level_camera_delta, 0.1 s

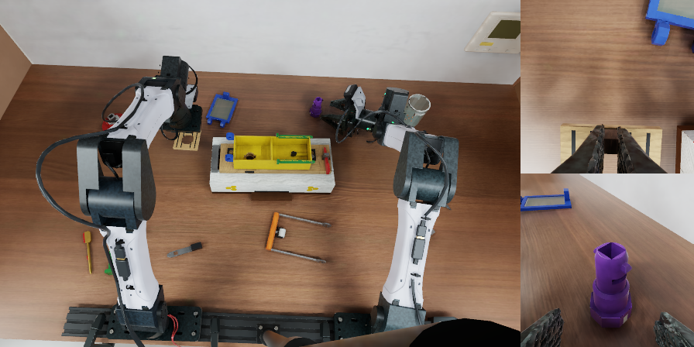R 225 795 611, -84 25 47, 49 0 87, 56. L -179 756 520, 2 95 30, 100 0 -6, 7. Camera 836, 2 89 45, 100 -2 0

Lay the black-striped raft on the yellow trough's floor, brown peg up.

R500500500500500500499 L495462502501526501493
